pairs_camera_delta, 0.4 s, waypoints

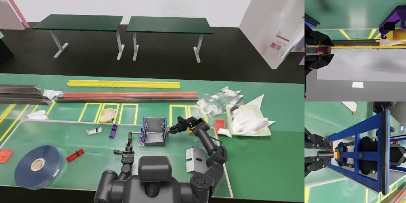R 170 268 1309, -71 46 53, -2 -77 64, 18. L -204 301 1332, -1 -76 65, 1 -65 -76, 22. Camera 1324, 1 -64 -77

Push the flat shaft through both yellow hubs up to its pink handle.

R: position x=+0 y=+1 z=+0 rotation rx=+0.3 ry=+0.6 rz=+0.1 grip=-8 | L: position x=+23 y=+0 z=+1 rotation rx=+0.4 ry=+0.5 rz=+0.5 grip=-13
